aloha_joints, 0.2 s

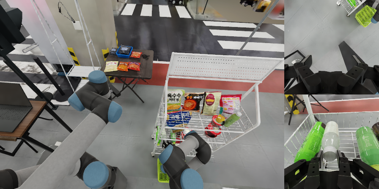R joints -231 34 99 -262 -41 -37, 415 -252 -422, 85 16 -50, 13 -99 -9, 30. L joints -204 -116 115 -89 -90 17, 334 243 306, 0 0 -100, -67 -74 0, 85. Camera -62 19 956, 65 3 -76, 7 -100 2
[-3.566, -2.022, 2.007, -1.554, -1.578, 0.304, 1.00, -4.030, 0.592, 1.725, -4.573, -0.707, -0.641, 0.35]

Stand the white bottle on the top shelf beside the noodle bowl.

[-3.566, -2.022, 2.007, -1.554, -1.578, 0.304, 1.00, -4.083, 0.580, 1.799, -4.607, -0.672, -0.750, 0.20]
